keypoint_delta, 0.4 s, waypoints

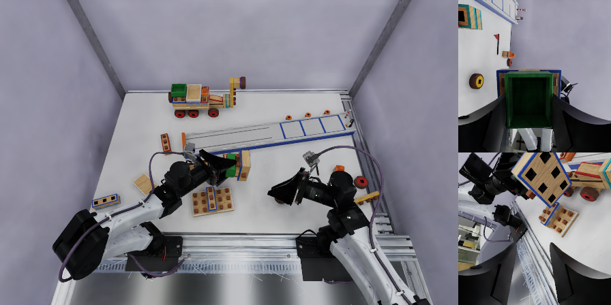R 129 754 311, -90 13 41, 37 72 59, 45. L -9 752 396, 76 14 64, 10 -99 9, 52. Camera 960, -2 86 51, 100 2 0

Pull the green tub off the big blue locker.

R500500500498497497502503503 L498477501494508497509427509
